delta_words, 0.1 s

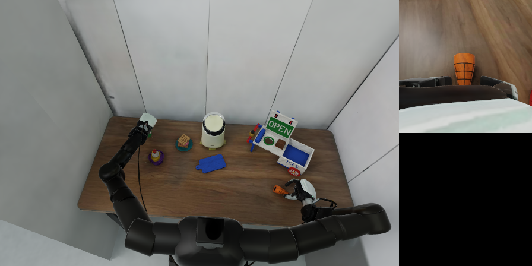R 436 1131 428, -64 73 22, 31 -1 95, 44, tips -43 123 171, -42 191 164, -32 123 100, -54 126 97, -74 129 93. L -300 1107 763, -28 96 3, 35 7 93, 47, tips 12 120 181, 13 189 175, 16 127 110, 35 129 106, 53 131 102. Camera 1165, 0 82 57, 100 0 0

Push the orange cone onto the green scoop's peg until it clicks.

R left 7 down 10 away 1 tipleft 1 open 7t500500500i500500500m500500500 L close 47t500499500
